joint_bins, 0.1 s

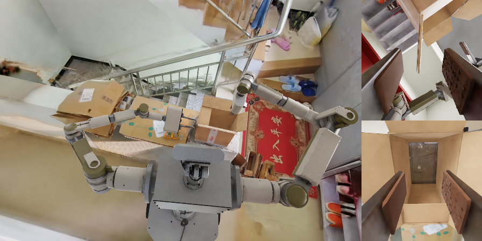R joints 15 61 -94 -76 -96 -16, 476 -223 363, -1 1 -100, -99 15 1, 37. L joints 19 46 -106 -155 27 -59, 402 2 301, 0 -98 -20, 83 -11 55, 40. Camera -161 49 1360, 48 2 -88, 9 -100 2

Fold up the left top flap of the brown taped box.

128 128 128 128 128 128 112 128 130 128 129 126 127 121
